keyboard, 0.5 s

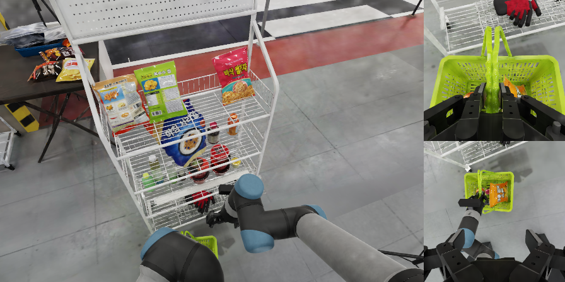R 42 851 332, -22 98 0, 97 22 7, 85. L -140 1293 348, -8 82 56, 99 3 10, 19. Camera 1634, 0 76 66, 100 0 0

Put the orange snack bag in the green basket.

R> x1 L> a1 f6 s2 x19
